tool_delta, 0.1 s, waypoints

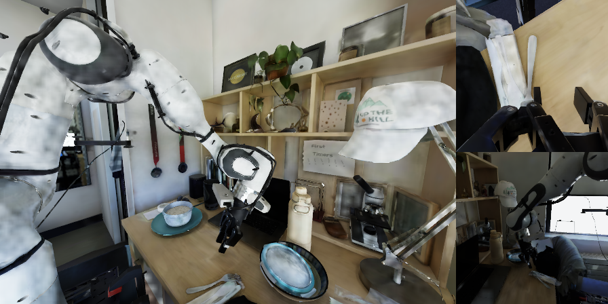R -24 367 438, -44 89 -13, -26 1 96, 41. Camera 483, 0 13 99, 100 0 0

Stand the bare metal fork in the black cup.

R460465495496505505501
